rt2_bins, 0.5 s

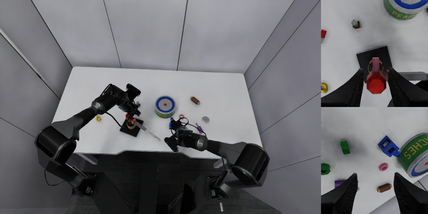R 260 -138 97, 52 -6 -85, 63 69 34, 50. L 325 116 169, 22 -10 -97, -55 -83 -4, 33. Camera -89 -22 936, 50 -1 -87, 2 -100 2

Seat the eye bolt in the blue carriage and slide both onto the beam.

0 141 146 110 78 138 217 124 128 128 128 128 128 128 169
